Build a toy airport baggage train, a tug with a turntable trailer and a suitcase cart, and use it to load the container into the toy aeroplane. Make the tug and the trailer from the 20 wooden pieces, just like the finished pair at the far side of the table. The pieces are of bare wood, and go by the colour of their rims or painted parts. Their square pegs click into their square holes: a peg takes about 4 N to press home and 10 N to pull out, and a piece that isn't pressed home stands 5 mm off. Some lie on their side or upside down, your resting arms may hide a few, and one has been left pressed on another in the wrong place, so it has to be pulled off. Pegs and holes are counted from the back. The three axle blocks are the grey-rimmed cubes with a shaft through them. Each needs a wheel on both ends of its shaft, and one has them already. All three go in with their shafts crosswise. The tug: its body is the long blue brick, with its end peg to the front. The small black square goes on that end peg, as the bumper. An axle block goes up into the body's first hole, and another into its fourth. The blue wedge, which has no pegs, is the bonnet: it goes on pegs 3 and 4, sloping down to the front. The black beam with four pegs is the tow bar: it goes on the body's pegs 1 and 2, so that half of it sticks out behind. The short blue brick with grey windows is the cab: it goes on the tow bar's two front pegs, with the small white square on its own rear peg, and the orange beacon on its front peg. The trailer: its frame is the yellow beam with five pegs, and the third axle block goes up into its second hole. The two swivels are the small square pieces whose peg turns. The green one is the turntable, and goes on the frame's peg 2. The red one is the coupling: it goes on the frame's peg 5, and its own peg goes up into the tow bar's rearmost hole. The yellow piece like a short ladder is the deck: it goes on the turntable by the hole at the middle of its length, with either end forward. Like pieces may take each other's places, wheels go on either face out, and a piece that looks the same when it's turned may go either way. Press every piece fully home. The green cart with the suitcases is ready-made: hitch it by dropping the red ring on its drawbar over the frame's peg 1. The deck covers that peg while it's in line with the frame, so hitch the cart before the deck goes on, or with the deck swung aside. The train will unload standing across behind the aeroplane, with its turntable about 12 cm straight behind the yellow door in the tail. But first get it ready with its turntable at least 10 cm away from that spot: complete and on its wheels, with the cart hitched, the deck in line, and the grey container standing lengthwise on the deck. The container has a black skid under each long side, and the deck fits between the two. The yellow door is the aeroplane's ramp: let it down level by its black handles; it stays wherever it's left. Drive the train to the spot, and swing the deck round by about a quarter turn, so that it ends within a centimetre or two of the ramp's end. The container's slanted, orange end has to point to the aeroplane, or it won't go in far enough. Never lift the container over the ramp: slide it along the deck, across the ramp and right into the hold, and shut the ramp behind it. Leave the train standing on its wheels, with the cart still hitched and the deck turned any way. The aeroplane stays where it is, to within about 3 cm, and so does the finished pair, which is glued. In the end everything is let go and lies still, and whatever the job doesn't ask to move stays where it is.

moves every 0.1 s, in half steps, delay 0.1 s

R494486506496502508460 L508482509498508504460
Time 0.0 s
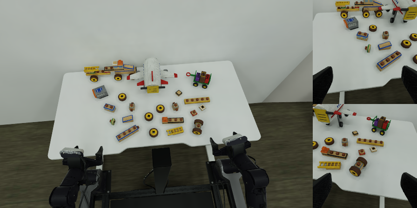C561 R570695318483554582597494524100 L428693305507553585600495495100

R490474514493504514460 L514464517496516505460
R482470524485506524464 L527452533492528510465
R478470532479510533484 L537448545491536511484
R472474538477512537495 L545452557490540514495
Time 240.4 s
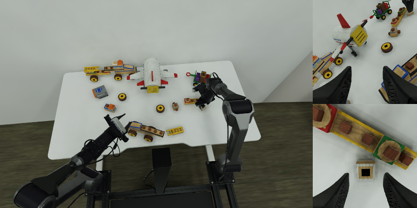C561 R569745384499600500583501555049 L463704344553535577559550437045

R496528498
R496528498
R496528498
R496524498
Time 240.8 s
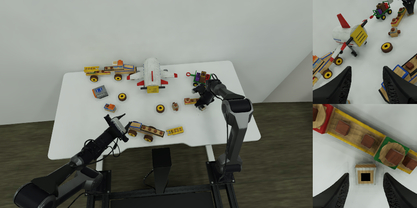C561 R569748385499600500583501555049 L463704344553535577559550437045

R495518496
R495512496
R495510496
R495510496
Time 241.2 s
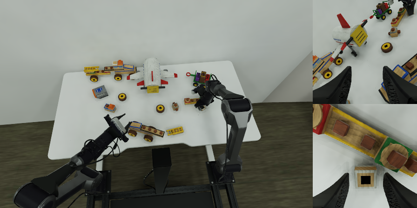C561 R569749385499600500583501555049 L463704344553535577559550437045

R495510496497498499460
R498508497497498499460
R499504498499500498465
R499502498500500500471
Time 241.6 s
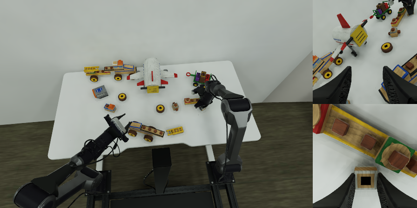C561 R569750384499600499583501555030 L463704344553535577559550437045

R499502498500500500471
R499502498500500500471
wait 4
R493472493499500503490 L519482504506508498500
R486444486499500506490 L539464508513516494500
R465436468497500517490 L553458508514522493500
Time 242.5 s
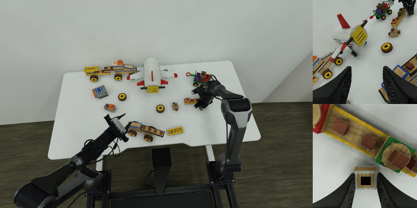C561 R569749384499600499583501556031 L464703344554534577559550437045

R445436457497502524490 L562458502515528490500
R435446449495502529490 L563466497512530492500
R450460461495500522490 L548476497507522493500
R449460462497500524490 L546482494506522494500
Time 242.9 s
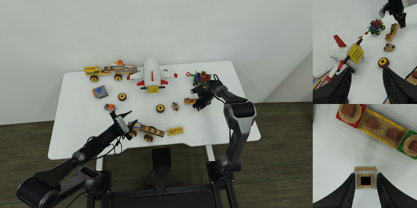C561 R561741377487599497583512554031 L473698344567526570550553432045

R442456459497500528490 L548484490504524492500
R432452451498500533490 L558482486503528491500
R444458463498498526490 L546486489503522493500
R444456463499498527490 L545488485502522492500
